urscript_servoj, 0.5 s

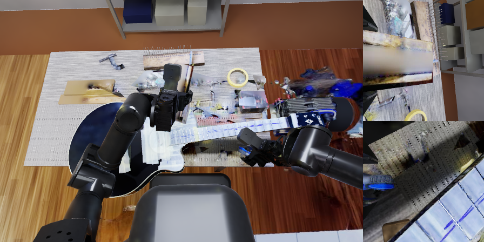R joints -70 -75 104 -129 -67 50 -3, 302 -238 27, 16 26 -95, 84 -54 0, 48. L joints -29 17 -30 -110 95 64 82, 504 42 194, 69 -13 -72, -18 -98 1, 78. Camera 154 -4 901, 31 4 -95, 1 -100 -4
servoj([-1.2225, -1.3004, 1.8191, -2.2574, -1.1722, 0.8725, -0.0549]) # right
rq_move(140) # right
servoj([-0.5098, 0.2900, -0.5164, -1.9265, 1.6612, 1.1213, 1.4231]) # left
rq_move(69) # left

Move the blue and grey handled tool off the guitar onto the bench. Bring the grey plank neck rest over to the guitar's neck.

servoj([-1.4559, -1.4076, 1.6691, -2.4150, -1.2838, 1.1532, 0.1159]) # right
rq_move(137) # right
servoj([-0.7051, 0.0455, -0.7692, -1.6076, 1.4742, 0.9306, 1.3508]) # left
rq_move(167) # left
